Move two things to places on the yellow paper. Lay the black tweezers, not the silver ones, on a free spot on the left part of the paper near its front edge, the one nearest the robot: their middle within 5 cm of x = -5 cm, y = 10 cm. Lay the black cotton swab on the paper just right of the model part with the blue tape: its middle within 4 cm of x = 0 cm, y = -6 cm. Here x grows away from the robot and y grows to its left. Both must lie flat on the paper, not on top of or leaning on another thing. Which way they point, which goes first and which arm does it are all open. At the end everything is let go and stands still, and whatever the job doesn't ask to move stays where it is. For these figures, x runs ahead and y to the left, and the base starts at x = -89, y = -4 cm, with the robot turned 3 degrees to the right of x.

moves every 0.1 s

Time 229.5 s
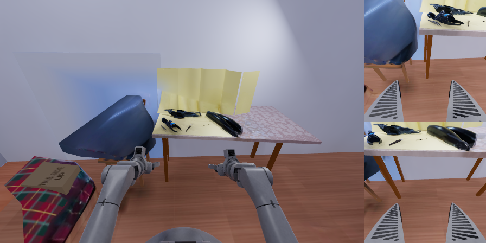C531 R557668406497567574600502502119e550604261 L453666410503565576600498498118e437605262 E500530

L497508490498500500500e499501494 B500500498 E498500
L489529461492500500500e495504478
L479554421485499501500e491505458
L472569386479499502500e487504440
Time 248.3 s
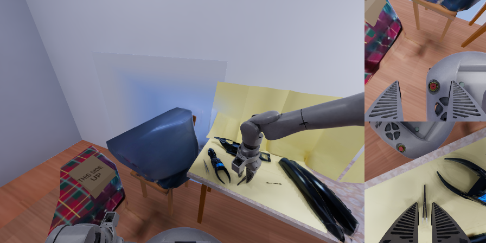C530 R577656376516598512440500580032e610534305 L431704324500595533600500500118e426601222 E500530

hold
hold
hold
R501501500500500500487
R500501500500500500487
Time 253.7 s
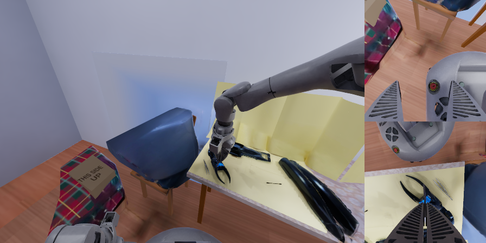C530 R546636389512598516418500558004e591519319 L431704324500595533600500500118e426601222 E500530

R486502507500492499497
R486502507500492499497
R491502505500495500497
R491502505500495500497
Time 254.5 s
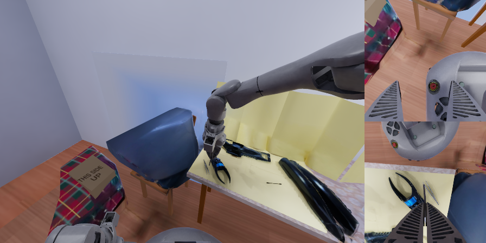C530 R536636393509598518409500542004e585521322 L431704324500595533600500500118e426601222 E500530

R491502505500495500497
R491503504500494500497
R488503506501492500497
R487504506500492500497
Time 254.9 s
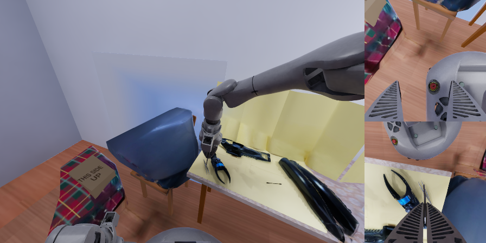C530 R532637395507598519406500533004e582522323 L431704324500595533600500500118e426601222 E500530

R488504505500493500497
R490504505500494500497
R494503503500496500497
R496505503
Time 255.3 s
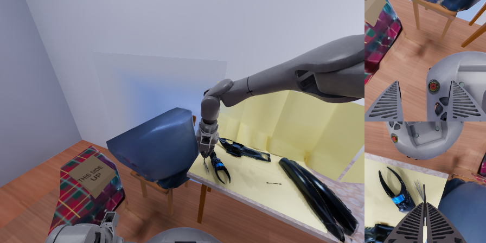C530 R529638396505598519404500527004e579523324 L431704324500595533600500500118e426601222 E500530

R495507503
R495508503
R495507503500499499497
R496507502
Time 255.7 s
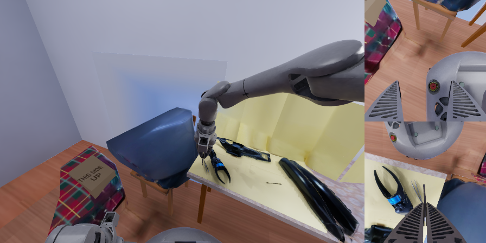C530 R526640397505598519404500526004e576525325 L431704324500595533600500500118e426601222 E500530

R497507502
R498506502
R498505502501499500497
R498505502
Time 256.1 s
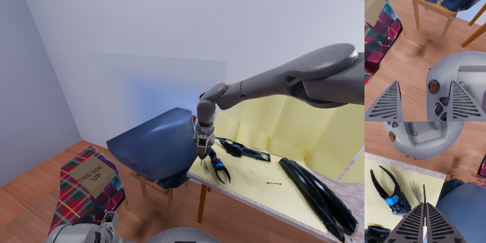C530 R525641397505598519403500525004e575527325 L431704324500595533600500500118e426601222 E500530

R498506502
R498506503
R498505503
R498505503
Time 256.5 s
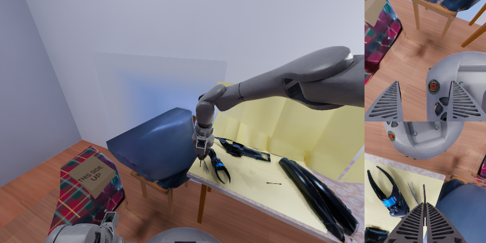C530 R524643398505598519403500525004e574528325 L431704324500595533600500500118e426601222 E500530

R498505504500499500497
R497505504
R497505502
R497505501
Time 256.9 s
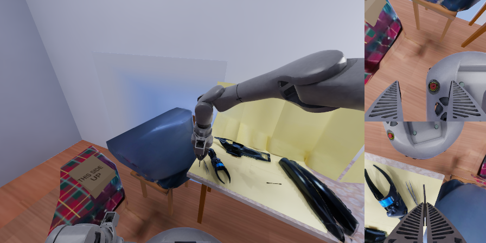C530 R523644398505598519403500524004e572529325 L431704324500595533600500500118e426601222 E500530

R499504501
R500502501
R500501501
hold
hold
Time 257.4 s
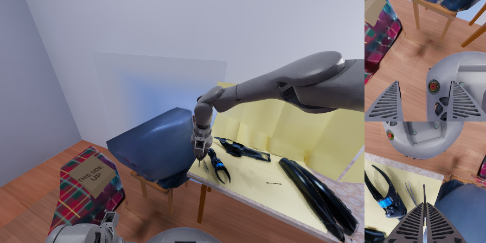C530 R523645398505598519403500524004e572530325 L431704324500595533600500500118e426601222 E500530

hold
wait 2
R500505501
R500509502
R499511501
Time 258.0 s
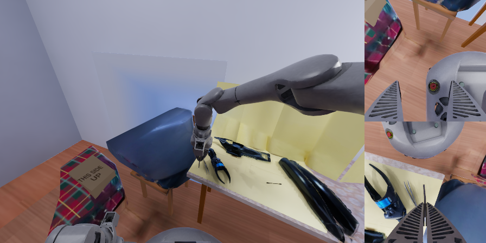C530 R523647399505598520403500525004e571531325 L431704324500595533600500500118e426601222 E500530

R499510500
R499509499
R500507498
R500507498
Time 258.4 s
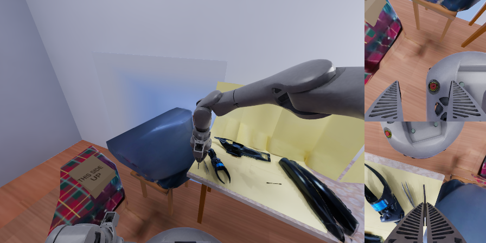C530 R522649400505598520403500525004e570533325 L431704324500595533600500500118e426601222 E500530

R500507499501500499497
R501508499
R500507499
R500507499
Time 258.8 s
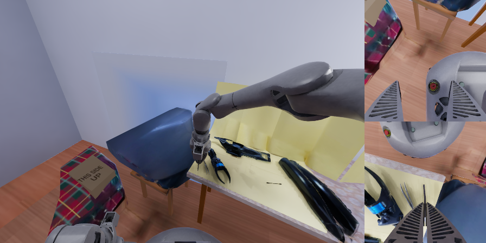C530 R522652399505598521403500524004e570534325 L431704324500595533600500500118e426601222 E500530

R501506500
R502505500
R502505500
R501506500
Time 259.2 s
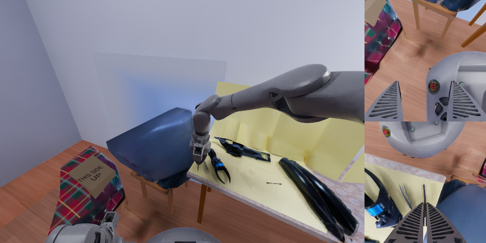C530 R522653399505598521403500525004e569536325 L431704324500595533600500500118e426601222 E500530

R501506500
R501506500
R502506500
R502506500
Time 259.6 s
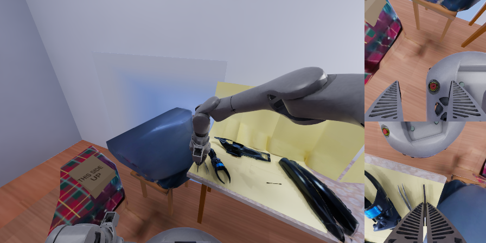C530 R522655400505598521403500525004e569537325 L431704324500595533600500500118e426601222 E500530

R502505500
R501503499500500500518
R501501499500500500518
R501501499500500500514
